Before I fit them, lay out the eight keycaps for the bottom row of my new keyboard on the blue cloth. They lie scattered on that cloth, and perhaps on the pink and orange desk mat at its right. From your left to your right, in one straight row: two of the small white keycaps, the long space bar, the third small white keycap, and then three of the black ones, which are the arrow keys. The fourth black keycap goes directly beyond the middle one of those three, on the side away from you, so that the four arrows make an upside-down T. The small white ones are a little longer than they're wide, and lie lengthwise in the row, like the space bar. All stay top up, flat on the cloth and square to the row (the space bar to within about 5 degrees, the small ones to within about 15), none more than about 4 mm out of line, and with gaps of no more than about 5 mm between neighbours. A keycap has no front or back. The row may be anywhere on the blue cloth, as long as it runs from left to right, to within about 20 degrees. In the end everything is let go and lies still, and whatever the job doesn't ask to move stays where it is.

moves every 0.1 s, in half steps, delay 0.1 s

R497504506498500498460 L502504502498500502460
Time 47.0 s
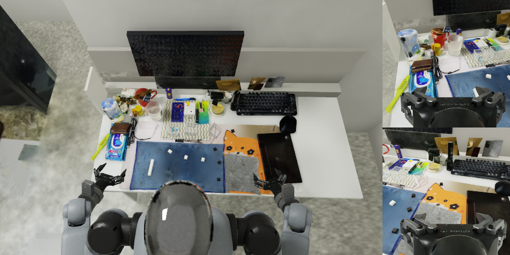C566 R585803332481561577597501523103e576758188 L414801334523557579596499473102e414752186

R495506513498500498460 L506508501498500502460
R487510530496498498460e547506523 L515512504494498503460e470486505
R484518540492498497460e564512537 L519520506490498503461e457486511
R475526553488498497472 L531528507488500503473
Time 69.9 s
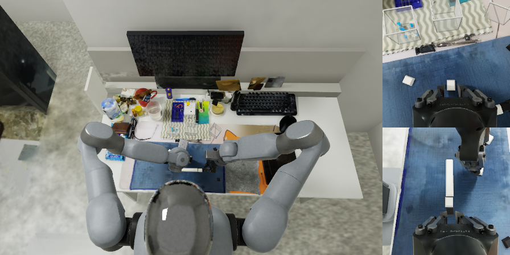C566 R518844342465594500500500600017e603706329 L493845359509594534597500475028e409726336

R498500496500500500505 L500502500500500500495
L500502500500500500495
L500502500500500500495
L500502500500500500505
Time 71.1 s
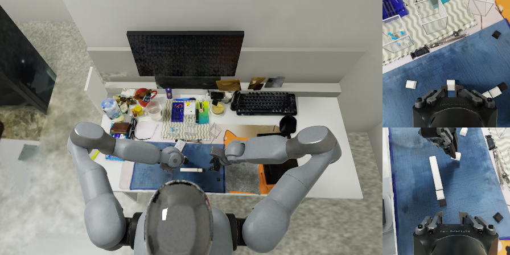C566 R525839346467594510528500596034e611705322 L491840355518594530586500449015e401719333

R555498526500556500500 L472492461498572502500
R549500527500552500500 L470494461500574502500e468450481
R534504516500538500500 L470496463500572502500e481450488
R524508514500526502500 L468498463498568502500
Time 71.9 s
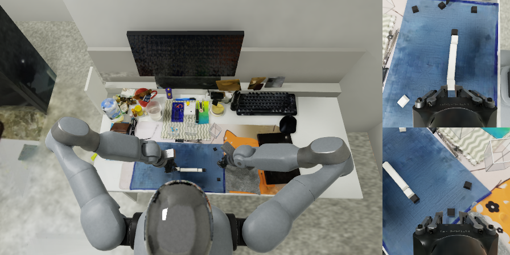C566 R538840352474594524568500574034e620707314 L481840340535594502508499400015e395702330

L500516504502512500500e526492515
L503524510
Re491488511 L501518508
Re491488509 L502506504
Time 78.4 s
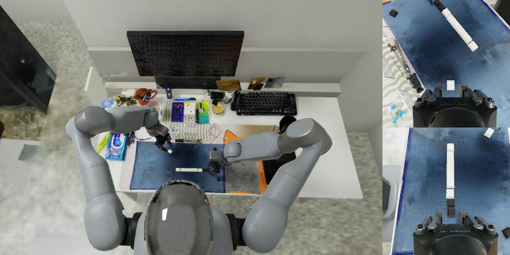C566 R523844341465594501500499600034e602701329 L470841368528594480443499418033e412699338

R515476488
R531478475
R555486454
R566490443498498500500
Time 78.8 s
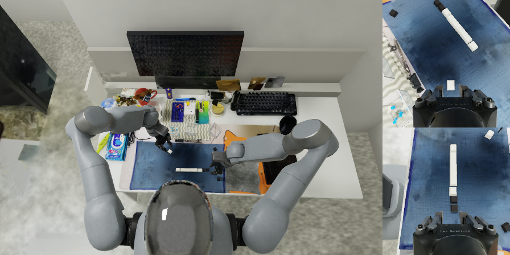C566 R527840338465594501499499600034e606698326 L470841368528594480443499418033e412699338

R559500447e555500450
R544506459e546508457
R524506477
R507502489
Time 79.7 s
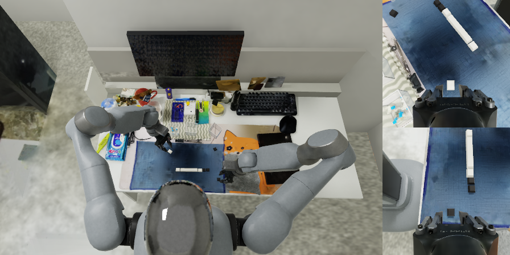C566 R537841328465594500499500600034e616698317 L470841368528594480443499418033e412699338

R500516504
R501508506502500500476
R500502504502500500476
R500500504500500500482
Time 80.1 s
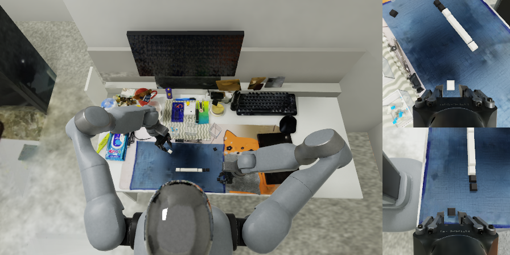C566 R537844328465594500499500600022e615700319 L470841368528594480443499418033e412699338

R500500502500500500495
hold
R498500504
hold
R500490504500500500506
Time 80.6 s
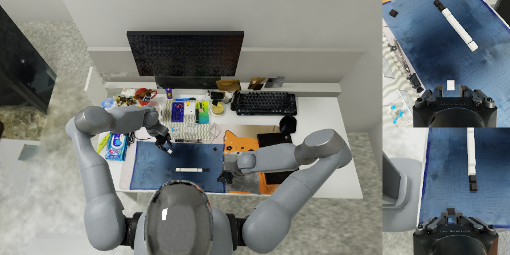C566 R537844328465594500498500600014e615700319 L470841368528594480443499418033e412699338

R502480502
R493476511
R484482518
R472486537500502498500
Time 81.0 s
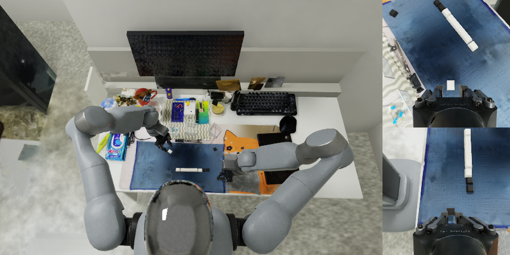C566 R536841330465594500499500600014e615699318 L470841368528594480443499418033e412699338

R468488554e484510518
R469496550e486516516
R476504539
R486518520
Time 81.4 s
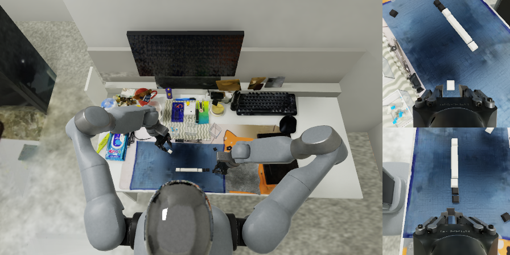C566 R530839339465594500500500600014e611700322 L470841368528594480443499418033e412699338

R491526509
R496520500
R498506500
hold
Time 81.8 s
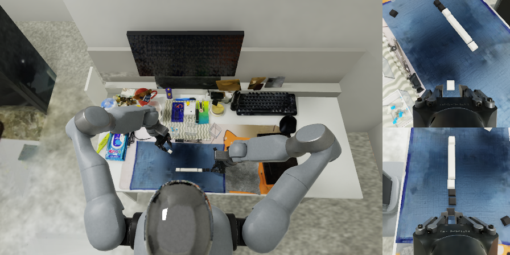C566 R529843340466594500500500600014e609702324 L470841368528594480443499418033e412699338

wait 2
R494504503 L502508500
R490510505500502502500 L502514500
R494508503 L502518500
R500504500 L502518502
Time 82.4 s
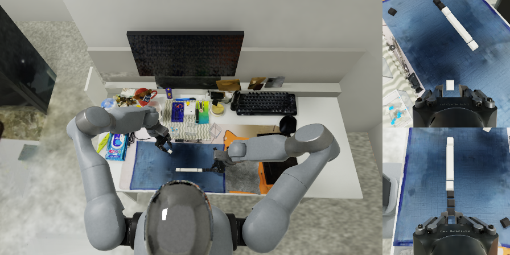C566 R528844341465594500500500600014e608703325 L470843367527594480443499418033e412701338

L502514500
L502510500
R500502500500500500521 L502504502502500498476
R500502500500500500521 L502502500502500498476
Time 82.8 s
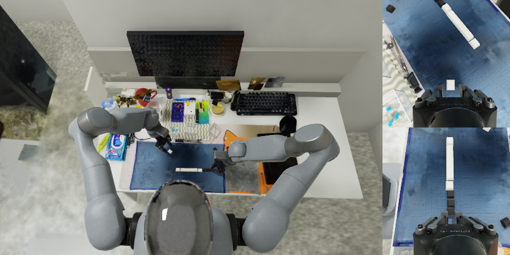C566 R528844341465594500500500600016e608704325 L470845368528594480443499418031e412703339

R500500500500500500516 L500500498500500498482
R500500500500500500505 L502500498500500500495
L500500500500500500495
L500500498500500500495
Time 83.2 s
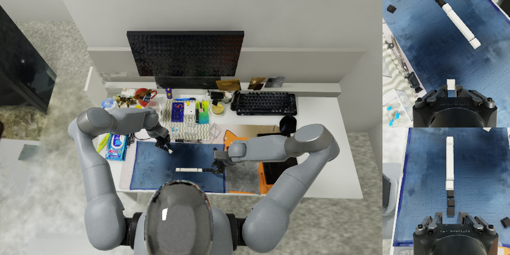C566 R528844341465594500500500600034e608704325 L470845368528594481443500418015e412702339

L502500498500500500504
R500490500 L502488500
R500482500 L500474500
R501478508500510500500 L501472490500492500500
R503482514500518500500 L504478477500486500500
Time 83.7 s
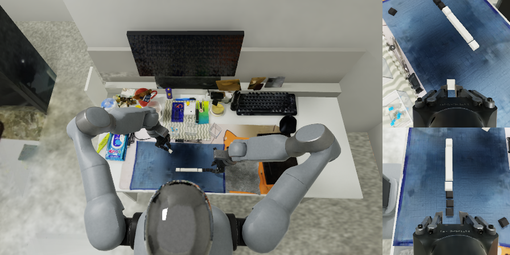C566 R528842342465594501502500600034e609703324 L470842367528594481444500417015e411701338

R508484533500536500500 L509484451498474498500
R509486545500552500500 L511486436498464498500e434494467
R510490557500564500500 L513490418498458498500e423504460
R510492559498570500500 L523492409498454498500
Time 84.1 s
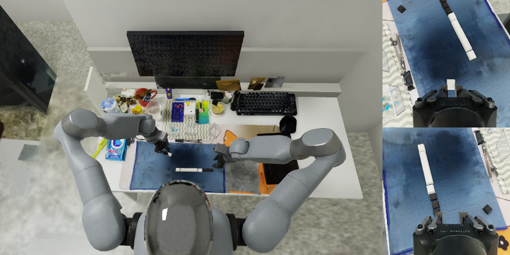C566 R529839350467594512532499595034e613705320 L470840360531594488464500407015e402698333

R511496565498572500500 L522496407498458498500
R511498567500572500500 L521498415498460498500
R513502561500564500500 L515504434498472498500e459530474
R508504553500558502500e484522516 L513510450498482498500e476526484
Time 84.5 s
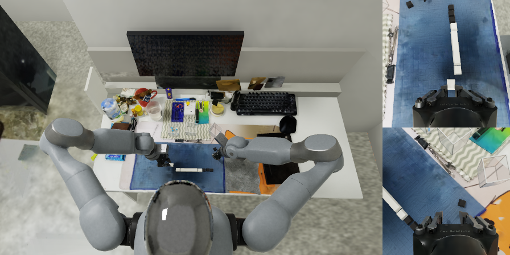C566 R532838364478594526575500566034e616712319 L473840344534594498494500400015e391701327

R504510542500542500500e480514520 L510518481500490498500
R503512528500526500500 L509526493
R501510514500512500500 L507516505
R502504504 L503506508
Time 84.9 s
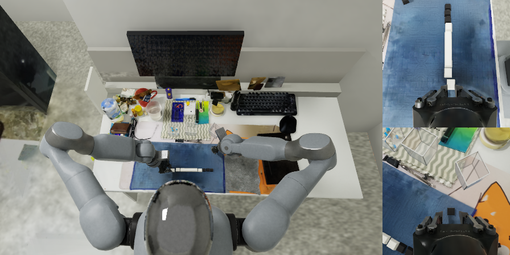C566 R532840372485594531590500544034e613715321 L475843340535594499500499400015e389705326

L501500506
hold
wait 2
R500508498 L502504504
R500516500 L504508504
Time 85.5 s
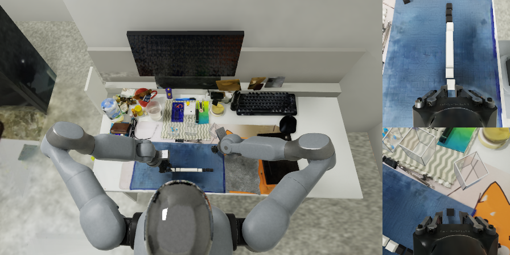C566 R533840372485594531590500543034e613716321 L475844341535594500500500400015e389706326

R500520500 L504506504
R500520498 L502502502
R500516498 Le513488509
R500512498 Le513486511
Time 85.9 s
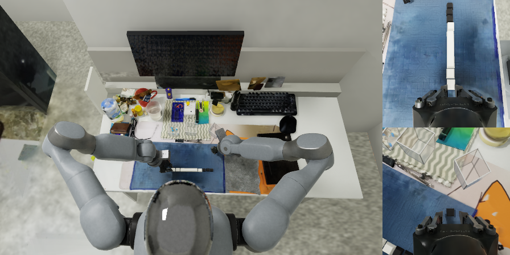C566 R532843372485594531590500543034e612718322 L476845341535594500500500400015e390706327

R500508500500500500476 L498500502500500502520
R500506498500500500476 L498500502500500502520
R500504498500500500482 L500500500500500500515
R500502498500500500495
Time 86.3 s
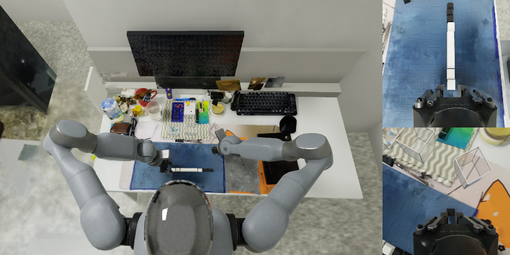C566 R532844372485594532590500543015e611718322 L476845341535594500500500400032e392705328

hold
hold
hold
R502492498500498500506 L500488502
R502480498 L500478502
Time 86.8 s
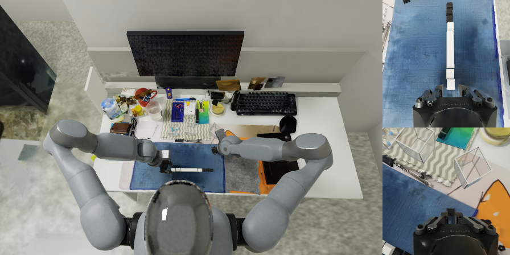C566 R532844372485594532590500543014e611718322 L476844341535594500500500400033e392704328

R494474485500508500500 L492476499
R485476469500516500500 L486478498
R466480441500528502500 L470472497500500500540
R460484424500538502500 L462462498500500500540
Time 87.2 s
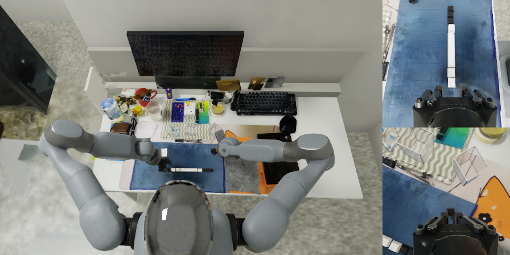C566 R532840369489594534594499534014e612718322 L474840342535594500501500400039e389700325

R448492407498538502500 L460458498500500500540e470458467
R448494409498538502500 L462458498500502500539e472458465
R458502428498528504500e475558507 L468468497500502500527
R468508447498518504500e482550502 L477476496498500500515
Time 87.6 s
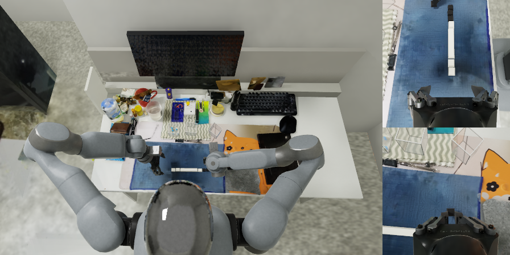C566 R525839353499593536600499506014e607726324 L466832342534594500500500400092e384694319

R485520471498510502500 L491488495
R488524483 L498496498
R498516496
R500508500
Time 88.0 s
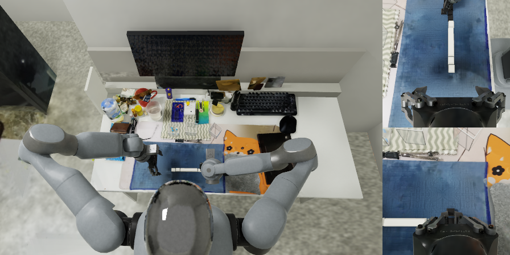C566 R521842348500594535600500500014e605732324 L464830342534594500500500400101e382692317

hold
hold
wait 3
R500504500
R500508498
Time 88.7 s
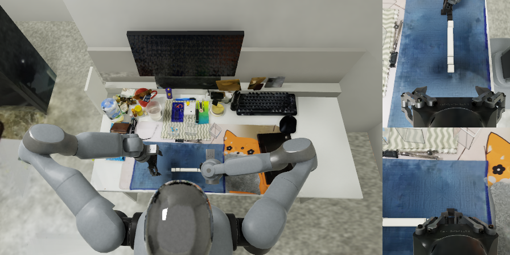C566 R522843348500594535600500500014e605733324 L464830342534594500500499400101e382692317

R500506496
R500502498
hold
hold
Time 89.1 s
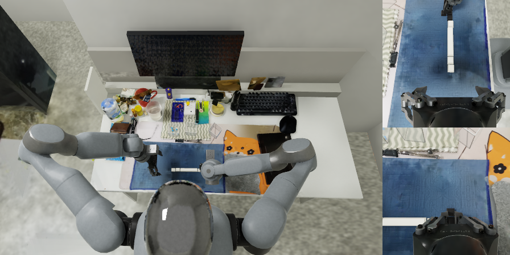C566 R521844347500594535600500500014e605733324 L464830341534594500500499400101e382692317

R502500500500500498521
R502500500500500498521
R502500500500500500517
R502500500500502500505
